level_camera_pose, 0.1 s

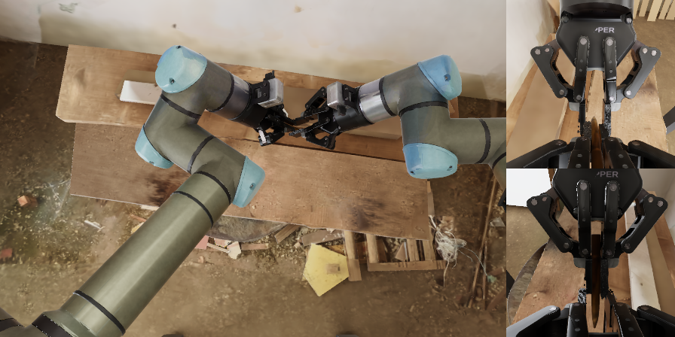R 95 774 302, -70 71 0, 0 0 100, 23. L 73 762 302, 64 77 -1, -1 0 -100, 10. Camera 973, 0 97 26, 100 0 0
R524694326430571500500500600023 L518691325564577499499500400010

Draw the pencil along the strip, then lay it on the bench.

R526691326430571500500500600064 L518691326564577499499500400000
